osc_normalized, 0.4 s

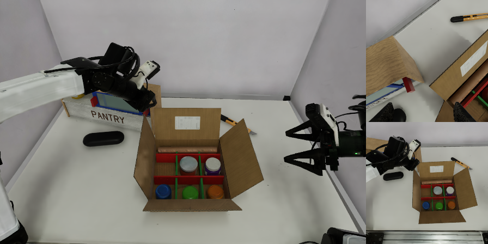R 190 -279 274, 31 85 -42, -94 33 0, 85. L 410 105 243, 61 -38 -70, -64 -76 -15, 68. Camera -183 -18 678, 74 0 -67, 2 -100 2

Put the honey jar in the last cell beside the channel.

[0.000, 0.000, 0.000, 0.000, 0.000, 0.000, -0.81, 0.122, 0.307, -0.143, -0.071, 0.026, 0.229, -0.45]
